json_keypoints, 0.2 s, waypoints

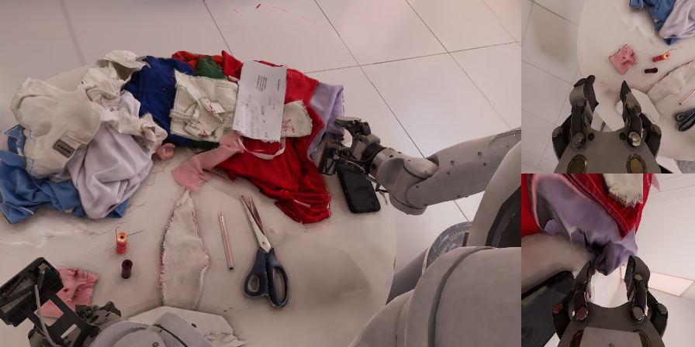R 449 -214 55, 90 1 -43, 43 -15 89, 60. L 222 463 168, 52 24 -82, 42 -91 0, 41. Camera 62 462 822, 36 -46 -81, -44 -85 28
{"right": {"points": [341.1, -215.1, 107.2, 432.1, -208.4, 19.6, 466.4, -220.5, 90.8]}, "left": {"points": [160.1, 434.4, 266.2, 234.9, 436.0, 167.6, 209.2, 490.9, 167.6]}}

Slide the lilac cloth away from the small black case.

{"right": {"points": [342.5, -219.9, 104.9, 433.4, -213.3, 17.0, 467.9, -225.7, 88.8]}, "left": {"points": [160.0, 434.4, 266.3, 235.2, 435.3, 167.7, 208.8, 491.6, 167.7]}}
